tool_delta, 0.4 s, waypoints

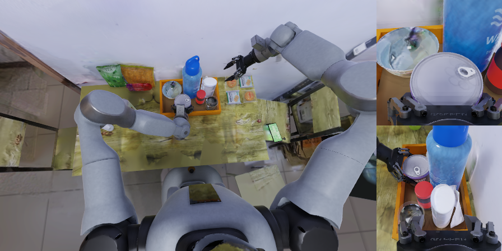R 201 723 471, -58 82 0, -1 0 100, 69. L -29 919 385, 3 70 71, 100 0 -4, 92. Camera 957, 0 97 26, 100 -1 0

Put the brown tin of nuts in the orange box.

R500500500500500500499 L501500488500499500509
